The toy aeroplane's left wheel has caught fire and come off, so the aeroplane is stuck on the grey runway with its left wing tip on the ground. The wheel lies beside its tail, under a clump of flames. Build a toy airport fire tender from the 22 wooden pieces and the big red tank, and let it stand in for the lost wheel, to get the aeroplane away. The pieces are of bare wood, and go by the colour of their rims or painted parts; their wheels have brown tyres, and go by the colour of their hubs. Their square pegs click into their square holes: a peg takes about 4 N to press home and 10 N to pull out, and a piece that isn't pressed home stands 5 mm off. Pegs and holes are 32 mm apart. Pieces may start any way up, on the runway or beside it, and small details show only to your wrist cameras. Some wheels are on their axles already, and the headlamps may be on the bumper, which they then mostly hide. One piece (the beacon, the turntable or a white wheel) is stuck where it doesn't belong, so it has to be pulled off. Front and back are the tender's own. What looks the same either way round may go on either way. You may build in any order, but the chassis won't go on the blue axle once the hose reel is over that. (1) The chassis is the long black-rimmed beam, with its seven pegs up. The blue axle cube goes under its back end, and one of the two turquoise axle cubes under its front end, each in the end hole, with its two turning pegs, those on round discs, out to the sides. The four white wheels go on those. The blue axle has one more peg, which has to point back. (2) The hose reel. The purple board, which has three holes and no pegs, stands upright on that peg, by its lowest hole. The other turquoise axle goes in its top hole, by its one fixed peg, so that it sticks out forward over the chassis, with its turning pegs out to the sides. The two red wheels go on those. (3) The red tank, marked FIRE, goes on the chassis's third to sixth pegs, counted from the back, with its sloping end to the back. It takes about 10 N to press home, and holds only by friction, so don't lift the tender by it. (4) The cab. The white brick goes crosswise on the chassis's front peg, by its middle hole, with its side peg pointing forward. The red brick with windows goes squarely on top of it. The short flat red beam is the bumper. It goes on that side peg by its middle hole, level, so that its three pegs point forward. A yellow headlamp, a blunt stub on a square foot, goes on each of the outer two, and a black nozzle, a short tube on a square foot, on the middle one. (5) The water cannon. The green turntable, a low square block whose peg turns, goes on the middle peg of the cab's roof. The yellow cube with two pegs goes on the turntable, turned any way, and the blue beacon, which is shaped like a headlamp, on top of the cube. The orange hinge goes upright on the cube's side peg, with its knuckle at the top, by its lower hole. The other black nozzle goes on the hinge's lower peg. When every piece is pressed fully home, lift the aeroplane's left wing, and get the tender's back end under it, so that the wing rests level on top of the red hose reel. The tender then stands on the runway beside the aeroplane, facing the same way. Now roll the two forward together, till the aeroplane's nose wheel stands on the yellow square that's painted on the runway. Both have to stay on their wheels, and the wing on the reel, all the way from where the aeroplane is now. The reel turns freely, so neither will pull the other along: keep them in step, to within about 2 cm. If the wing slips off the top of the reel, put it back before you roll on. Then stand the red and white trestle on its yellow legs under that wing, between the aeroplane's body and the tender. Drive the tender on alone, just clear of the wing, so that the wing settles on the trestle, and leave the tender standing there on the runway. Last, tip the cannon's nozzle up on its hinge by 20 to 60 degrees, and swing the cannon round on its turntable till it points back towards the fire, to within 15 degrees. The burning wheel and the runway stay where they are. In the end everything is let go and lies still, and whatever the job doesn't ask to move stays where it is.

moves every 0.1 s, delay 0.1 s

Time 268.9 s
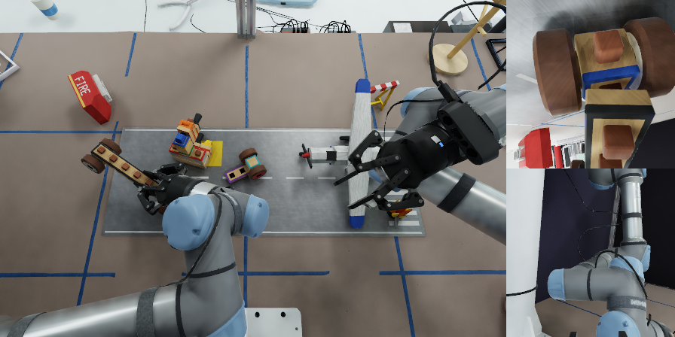C569 R537597278411513456454489588040 L433647301415538535455481413032

L494503496514503487490
L493508497511502483490
L492511499507502479490
L492515501501501477490
L492517502495500475490
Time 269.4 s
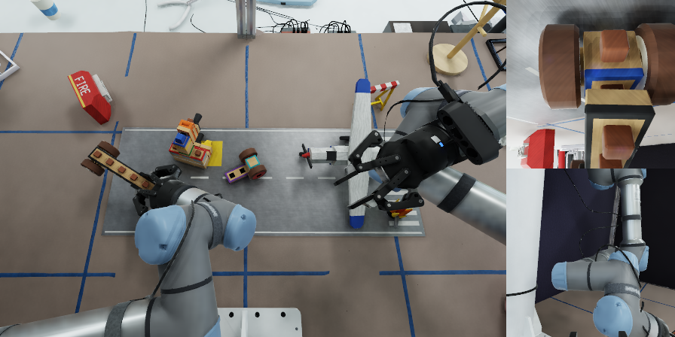C569 R537597278411513456454489588040 L431649300423548542451498413032

L492518503492500476490
L493517504490500477490
L495517503489500479490
L496516503490500480490
L497513503492500485490
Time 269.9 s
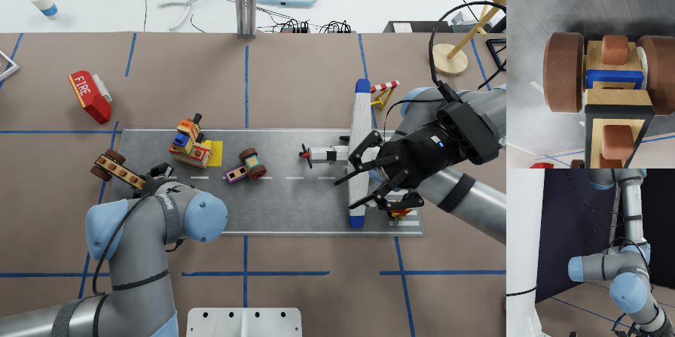C569 R537597278411513456454489588040 L429655300437568536451501413032

L497509502495500490490
L499505501498500495490
L501502500500500499490
L502500500501500502490
L503499499502499503490
